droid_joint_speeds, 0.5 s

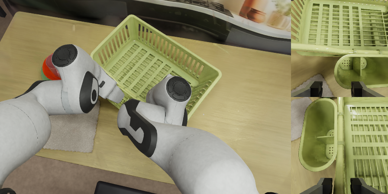R joints 0 5 27 -143 26 160 -16, 453 12 176, 13 28 -95, 90 -43 0, 23. L joints -2 -5 -2 -148 -19 151 82, 470 184 210, 16 -17 -97, -43 -90 8, 37. Camera 154 -38 1016, 36 8 -93, 22 -98 0

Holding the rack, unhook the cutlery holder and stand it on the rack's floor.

[0.00, 0.00, 0.00, 0.00, -0.02, 0.01, 0.03, 1.00, -0.06, 0.28, -0.01, 0.04, -0.05, 0.24, 0.04, 0.50]
